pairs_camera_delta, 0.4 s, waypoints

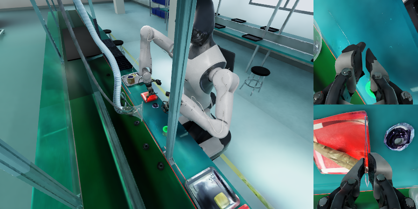R -51 -103 1404, 20 66 73, 39 63 -67, 5. L 81 45 1179, -23 32 92, 96 23 16, 0. Camera 985, 0 -73 -69

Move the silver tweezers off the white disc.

R: position x=-80 y=-100 z=+106 rotation rx=-0.2 ry=-0.4 rz=-0.1 grip=-3 | L: position x=-58 y=-94 z=+97 rotation rx=-5.1 ry=+13.5 rz=+21.1
